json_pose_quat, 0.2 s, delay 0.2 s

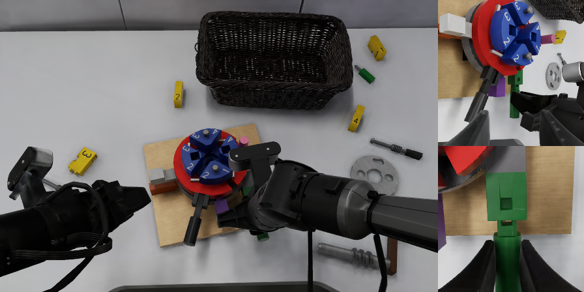R 223 -61 66, 24 7 -97, 23 -97 -1, 17. L 190 115 204, 51 -61 -61, 16 -63 76, 31. Camera -9 9 698, 50 -1 -87, -1 -100 1
{"right": {"position": [0.223, -0.061, 0.066], "rotation": [0.020, -0.986, -0.112, -0.125], "gripper": 0.017}, "left": {"position": [0.190, 0.115, 0.204], "rotation": [0.390, 0.878, 0.185, 0.208], "gripper": 0.031}}

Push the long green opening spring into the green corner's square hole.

{"right": {"position": [0.224, -0.060, 0.066], "rotation": [0.017, -0.985, -0.113, -0.128], "gripper": 0.044}, "left": {"gripper": 0.032}}
